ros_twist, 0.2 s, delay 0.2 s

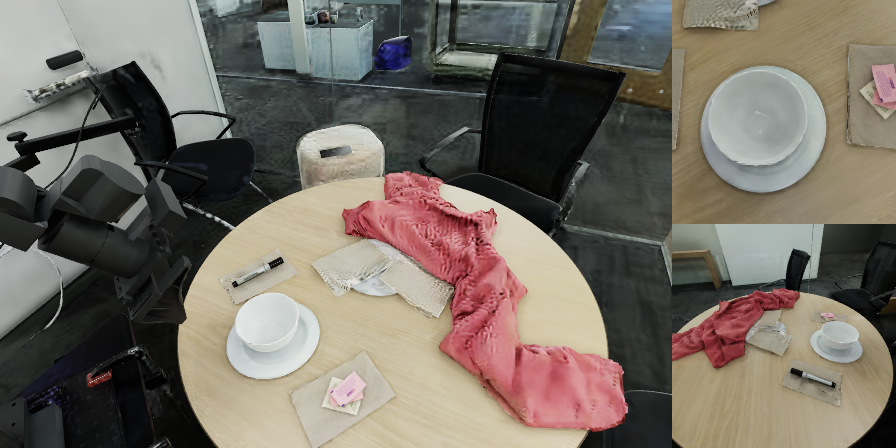R 315 -25 250, 56 -1 -83, -2 -100 -1, 73. Camera 345 -495 689, 38 68 -63, 84 -54 -8

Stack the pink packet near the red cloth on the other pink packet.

twist: {linear: {x: 0.002, y: -0.001, z: -0.001}, angular: {x: 0.00, y: 0.01, z: 0.00}}
gripper: {position: 0.074}
